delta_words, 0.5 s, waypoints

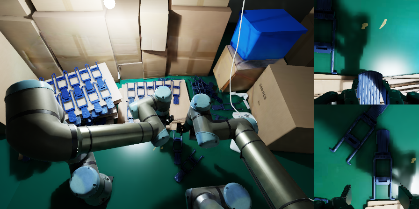R 181 828 379, 0 100 3, -100 0 9, 72. L 38 883 470, 0 100 5, -100 0 1, 36. Camera 992, 2 82 57, 100 -2 0

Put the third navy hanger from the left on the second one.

R left 39 down 105 near 15 tipnear 1 open 1 L left 3 down 14 away 44 tipaway 0 close 18
